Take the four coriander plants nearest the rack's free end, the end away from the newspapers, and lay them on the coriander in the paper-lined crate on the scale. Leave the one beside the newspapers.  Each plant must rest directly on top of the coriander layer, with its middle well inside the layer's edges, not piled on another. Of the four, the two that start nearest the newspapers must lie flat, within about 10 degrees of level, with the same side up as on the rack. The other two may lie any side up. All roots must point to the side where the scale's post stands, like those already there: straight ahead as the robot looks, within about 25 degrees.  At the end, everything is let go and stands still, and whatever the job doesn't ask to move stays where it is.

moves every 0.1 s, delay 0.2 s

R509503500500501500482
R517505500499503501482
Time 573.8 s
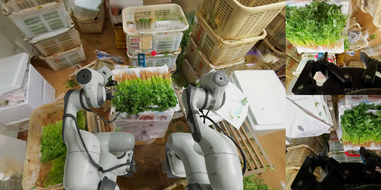C560 R580702383499589546400498502087e562655235 L442699387503588547400503501088e453656237

R534511499498506501468
R544514499497509501478
R556519496495513502473
R560521493494516503482
R562523490493518504478
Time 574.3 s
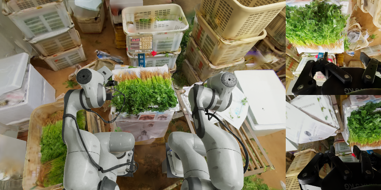C560 R595707381502591542401496514053e559652239 L442699387503588547400503501088e453656237

R559524487493519504488
R557526483493521504489
R556527480493522504500
R553528475492522504500
R552529472492522505500
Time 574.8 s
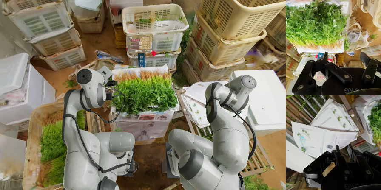C560 R626721372507595529414491550028e556640255 L442699387503588547400503501088e453656237

R548530468492522505500
R546531466492522504500
R542531463492520504500
R540532461493519504500
R536532458494517503500
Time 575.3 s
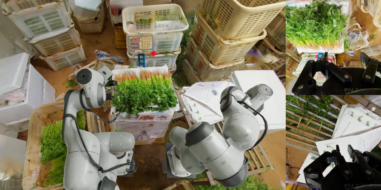C560 R650737354505599512444493582028e561632273 L442699387503588547400503501088e453656237

R531531459494515503500
R523526464496511502500
R520521470497508501500
R511514481499504501500
R507510487499502501500
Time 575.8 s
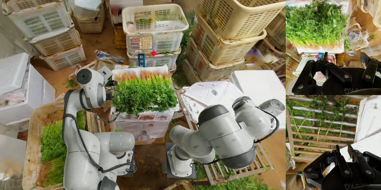C560 R666753332501600501469499595028e571629286 L442699387503588547400503501088e453656237

R504504496
R502501499
hold
hold
hold
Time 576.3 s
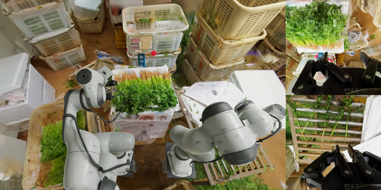C560 R668757327500600500472500596028e575629289 L442699387503588547400503501088e453656237

R505505494500501500500
R511510488
R521522475500504500500
R526530470500507500500
R529541466500508500500
R529546468500509499500
R522545477500507499500
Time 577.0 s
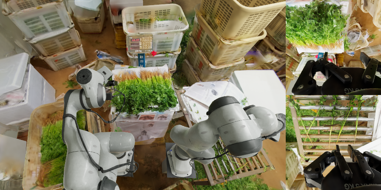C560 R676767315499600500480500598028e583631297 L442699387503588547400503501088e453656237

R514541486501505500500
R507527498501503500500
R505519498
R501508501
R500503500
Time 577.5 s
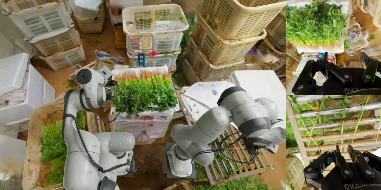C560 R683787306500600500490500600028e601639313 L442699387503588547400503501088e453656237

hold
hold
hold
R494504500
R487509500
R480519500
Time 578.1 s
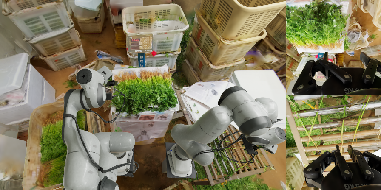C560 R683788306500600500490500600028e603640315 L442699387503588547400503501088e453656237

R478526501
R485529499
R493527499
R499518500
R500512500
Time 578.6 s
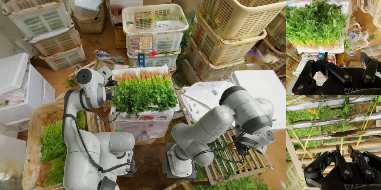C560 R674799306500600500490500600028e606643317 L442699387503588547400503501088e453656237

R501508501
R501508500
R501508500
R501506500
R501503500500499500472
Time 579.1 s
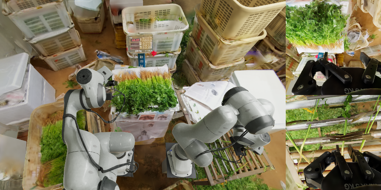C560 R674805306500600500490500600028e611646318 L442699387503588547400503501088e453656237

R501501500500499500472
R500501499500500500475
R500501499500500500484
R500501500500500500493
hold
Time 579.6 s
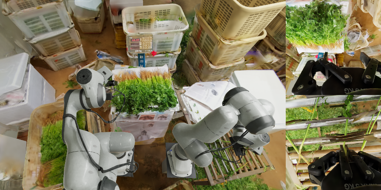C560 R674806306500600500490500599004e612647318 L442699387503588547400503501088e453656237

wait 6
R500495500
R500490500
R499481500
R497476499
R497479499
R497485499
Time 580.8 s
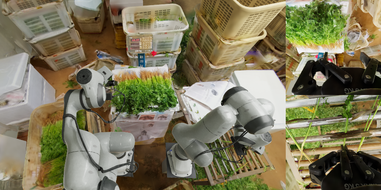C560 R675801307500600500490500599002e609645317 L442699387503588547400503501088e453656237

R498494499
R498498500
R498499500
hold
hold
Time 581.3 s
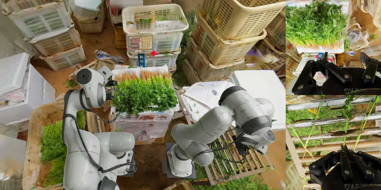C560 R675796306500600500490500599002e604641316 L442699387503588547400503501088e453656237

hold
hold
hold
R499491501
R499482502
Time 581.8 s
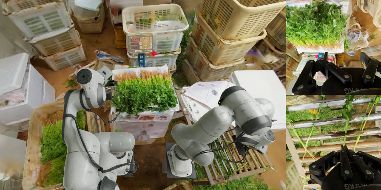C560 R674796306500600500490500599002e603640315 L442699387503588547400503501088e453656237

R493467512501498500498
R487460519500496500498
R477459534500493500498
R472462542499491500498
R470469549499489500498
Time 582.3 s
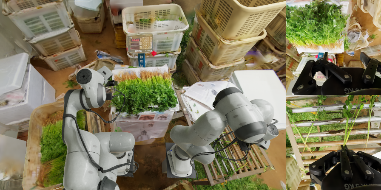C560 R671782314500600501485499599002e591634307 L442699387503588547400503501088e453656237

R471474551499488500498
R468481552500487500498
R466483553500486500498
R463484551500485500498
R463483550500484500498
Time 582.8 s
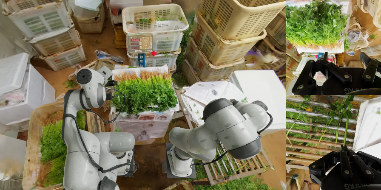C560 R655768341500600500462500592002e577629293 L442699387503588547400503501088e453656237

R462484549500484500498
R461484549500484500498
R458485549500483501498
R457486548500483501498
R457487546500483501498
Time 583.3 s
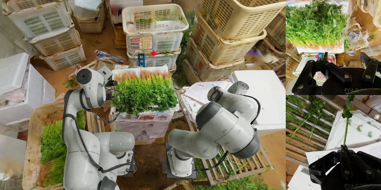C560 R635759369500600500435500576002e573629291 L442699387503588547400503501088e453656237

R455488546500482500498
R453489545500483500498
R452489544500483501498
R451490542499483501498
R450490541499484501498
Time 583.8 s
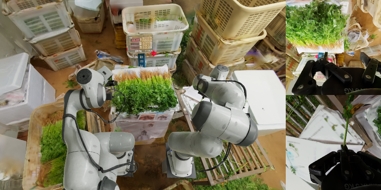C560 R611753394501600500413500550002e571629298 L442699387503588547400503501088e453656237

R447491539500485500498
R447492538500485501498
R445494536500486501498
R445494535499487501498
R442495532499488500498
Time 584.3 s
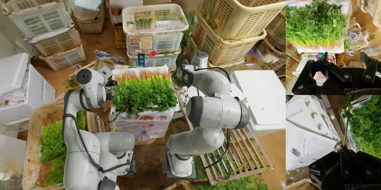C560 R584748415500600500402500521002e568629308 L442699387503588547400503501088e453656237

R441495530500489501498
R440500528500491501498
R440503525499493501498
R441510525499497500498
R443515524
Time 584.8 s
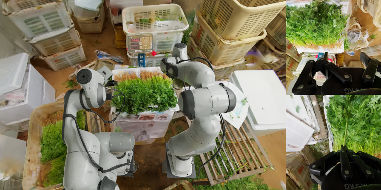C560 R554746432500600500400500501002e562633322 L442699387503588547400503501088e453656237

R456523519
R465527516
R480528511
R486528508
R495520504
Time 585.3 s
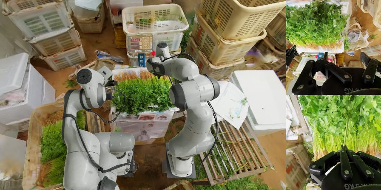C560 R530757442500600499400500499002e555640336 L442699387503588547400503501088e453656237

R497514502
R498510501
R498512501
R499512501
R499514501
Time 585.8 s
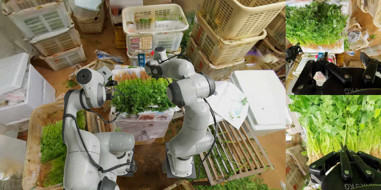C560 R528765443500600499400500499002e554643341 L442699387503588547400503501088e453656237

R499513501
R499512501
R499512501
R499511501
R499511501
R499511501
R499511501
R499511501
R499503501500500501526
R499495501500500501526
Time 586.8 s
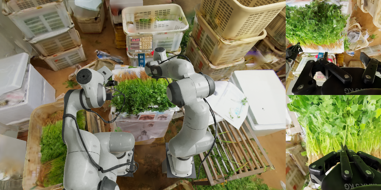C560 R528766443500600499400500499002e554643341 L442699387503588547400503501088e453656237

R499495501500500501524
R498498500500499500515
R499489500500499501506
R501481499
R512467494
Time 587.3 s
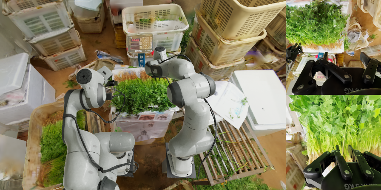C560 R528764443500600500400500499029e554642340 L442699387503588547400503501088e453656237

R520461490
R538465481500503500500
R550473475500506501500
R558486472500509501500
R558491474500510501500
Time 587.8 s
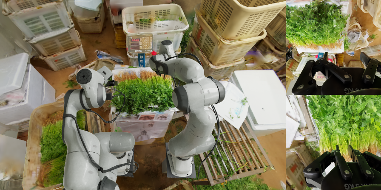C560 R540746438501600500400501502028e559636328 L442699387503588547400503501088e453656237

R557498473500511500500
R557501473500512500500
R557504471501513500500
R556506469501514501500
R555508467501515500500
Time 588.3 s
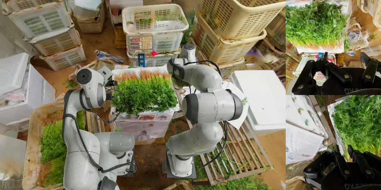C560 R571743422500600499403500525028e566630312 L442699387503588547400503501087e453656237

R555508466501516500500
R552508465501517500500
R552509464500517500500
R552510463500517499500
R552510463501517499500
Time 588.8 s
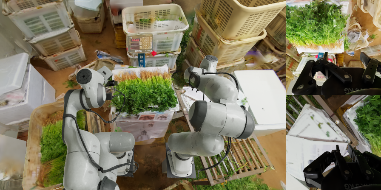C560 R600747402499600500415500553028e570628299 L442699387503588547400503501087e453656237

R550511461501517500500
R550512460500517500500
R549513460500517500500
R548513460501517499500
R548514458501517499500
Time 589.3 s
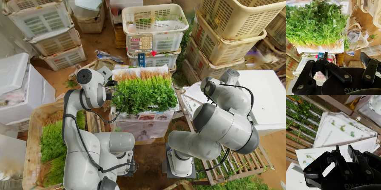C560 R625752381499600500436500577028e572629292 L442699387503588547400503501087e453656237

R547515457500516499500
R546516456500516500500
R546517456500515500500
R545516456500514500500
R544517456500513500500
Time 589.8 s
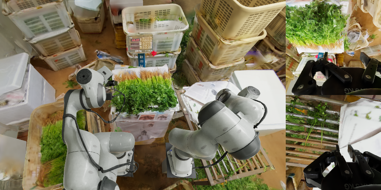C560 R651761354500600500467500594028e575629292 L442699387503588547400503501087e453656237

R542519455500512500500
R541521454501512500500
R537525459501510500500
R534529463500508499500
R524532475500505499500
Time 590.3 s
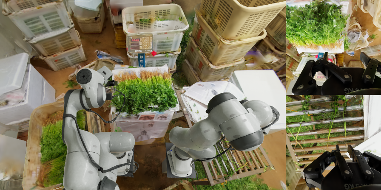C560 R670769330499600500490500599028e583630300 L442699387503588547400503501087e453656237

R517532485
R509524495
R506518499
R502508502
R501503501
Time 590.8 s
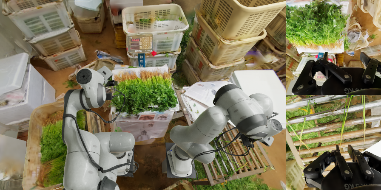C560 R680785317500600500498500600028e597638316 L442699387503588547400503501087e453656237

hold
hold
R496505502500501500500
R491510503
R485522504
R484529505500502500500
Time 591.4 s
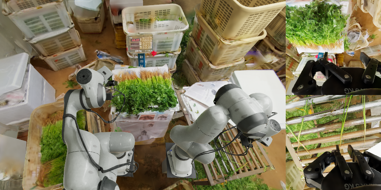C560 R679787318500600500498500600028e599639317 L442699387503588547400503501087e453656237

R490530503
R496525503
R500517501
R501513501
R502509501
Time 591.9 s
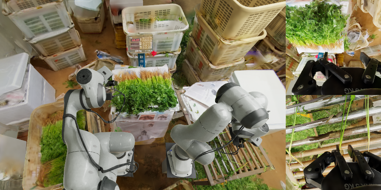C560 R673800319499600500500500600028e604644323 L442699387503588547400503501087e453656237

R501509500
R501507500
R501506500
R501504501500500499471
R501503500500500499471
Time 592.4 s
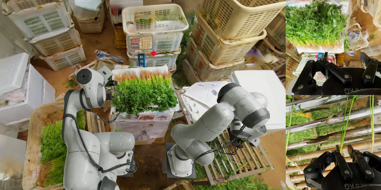C560 R673804319499600500500500600028e607646324 L442699387503588547400503501087e453656237

R501501500500500500475
R500501500500500500484
R500501500500500500491
R500501500500500500490
R500501500500500500490
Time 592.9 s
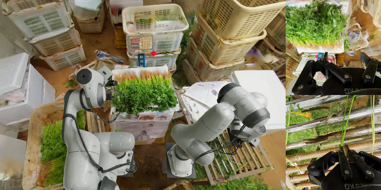C560 R673805320500600500500500600010e607646324 L442699387503588547400503501087e453656237

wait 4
R501495500
R501490500
R500481500
R497476500
R496479499
R497485499
R498493498
R498497499
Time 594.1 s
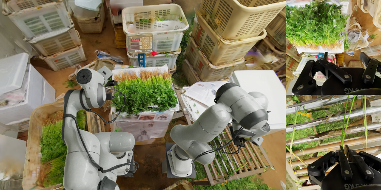C560 R673796320500600500500500600010e602642321 L442699387503588547400503501087e453656237

R498500499
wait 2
R498491501
R498482502
R491467510501498500491
R485461515500496500491
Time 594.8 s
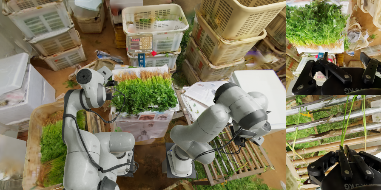C560 R673793320500600500500500600010e599640318 L442699387503588547400503501087e453656237

R474459528500493500491
R468462536499491501491
R464469542500490500491
R464474543500488500491
R461481545500487500491
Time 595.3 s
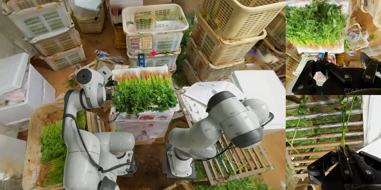C560 R662774335500600501487499599010e583631301 L442699387503588547400503501087e453656237

R461482546499486500491
R460483545499485500491
R458484543500485500491
R457484542500484500491
R455485542500484500491
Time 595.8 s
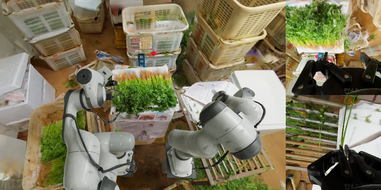C560 R645764357500600500464500593010e576629291 L442699387503588547400503501087e453656237

R454485541500483500491
R454485541500483501491
R453486539500482501491
R452487539500482501491
R451489538499483500491
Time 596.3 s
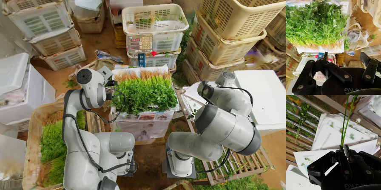C560 R619756383500600500433500574010e573629292 L442699387503588547400503501087e453656237

R451489537499483500491
R449489536500483501491
R448490535500483501491
R447491533500483501491
R446491533499484500491
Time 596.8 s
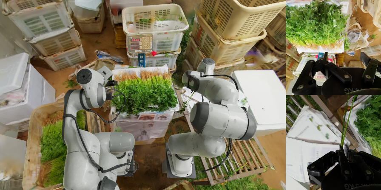C560 R592749404500600500412500547009e570629300 L442699387503588547400503501087e453656237

R445492531499485501491
R445492530499485501491
R443493528500486501491
R443494527500488500491
R441496524499489500491
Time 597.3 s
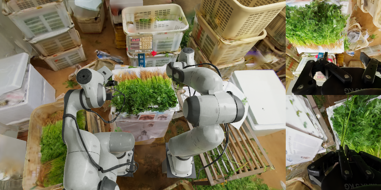C560 R563745421500600500402500519009e565630312 L442699387503588547400503501087e453656237

R441497523499490500491
R440500521499492501491
R440503519500495501491
R443511518
R446516518
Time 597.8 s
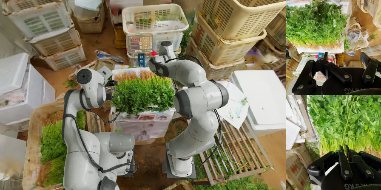C560 R532744434500600500400500500009e557634325 L442699387503588547400503501087e453656237

R458523515
R468526513
R482527508
R488525505
R496518503
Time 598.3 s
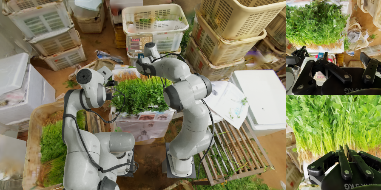C560 R509755442500600500400500499009e549642338 L442699387503588547400503501087e453656237

R498513502
R499508501
R499508500
R499504500
hold
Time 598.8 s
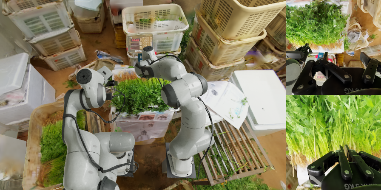C560 R508763443500600500400500499009e547645342 L442699387503588547400503501087e453656237

hold
hold
R500500500500500500519
R500499500500500500519
R500498500500500500518
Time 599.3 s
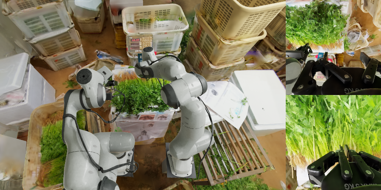C560 R507764443500600500400500499010e547646342 L442699387503588547400503501087e453656237

R500497500500500500509
R501490500
R502482500
R512469497
R521463494
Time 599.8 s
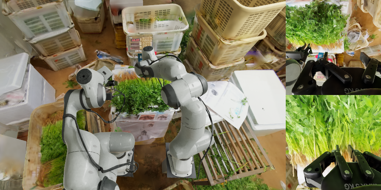C560 R507762443500600500400500499028e547645342 L442699387503588547400503501087e453656237

R540465490
R551471487499502500500
R560482486499506500500
R559488486500507501500
R559496485500508501500
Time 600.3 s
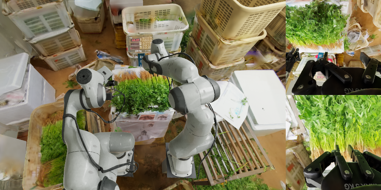C560 R526744438501600500400501503028e555637330 L442699387503588547400503501087e453656237

R560499485500510501500
R559501483500511501500
R558503480500511501500
R557505476501512500500
R557505475501513500500
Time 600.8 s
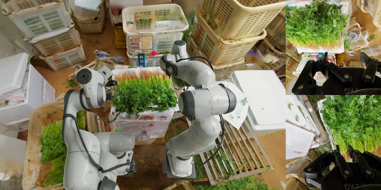C560 R558741429500600499402500522028e563631318 L442699387503588547400503501087e453656237

R556505473500514500500
R556505472500514500500
R554506470501514500500
R552507467501515500500
R551507465500516500500
